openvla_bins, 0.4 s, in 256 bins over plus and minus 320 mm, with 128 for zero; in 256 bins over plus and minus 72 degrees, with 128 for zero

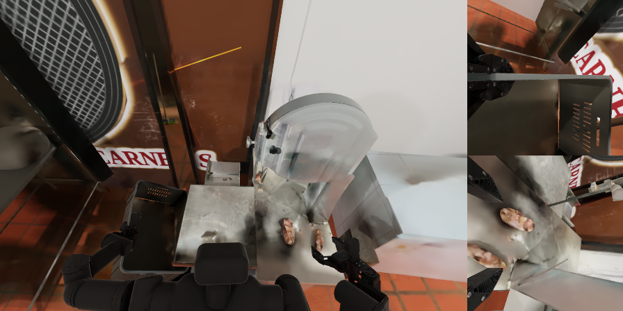R 393 386 908, -31 -17 94, 94 -24 26, 108. L -673 434 1268, -52 -5 85, 80 31 51, 11. Camera 1602, 0 -67 -74

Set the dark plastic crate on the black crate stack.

128 128 128 128 128 128 255 131 133 135 126 134 121 0
